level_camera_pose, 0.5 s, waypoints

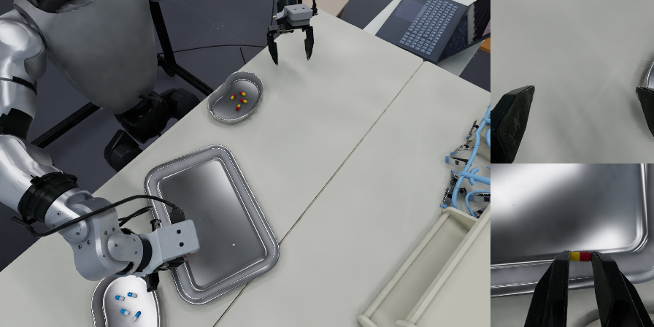R -116 515 73, 41 90 13, 31 0 -95, 17. L 122 480 544, 16 69 -71, -97 -2 -24, 81. Camera 563, 0 89 45, 100 -1 0
R471629268541590513531500405017 L531620386516569429403498476081

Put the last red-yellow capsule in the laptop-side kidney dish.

R479627315540584537568501426013 L531620386516569429403498476082
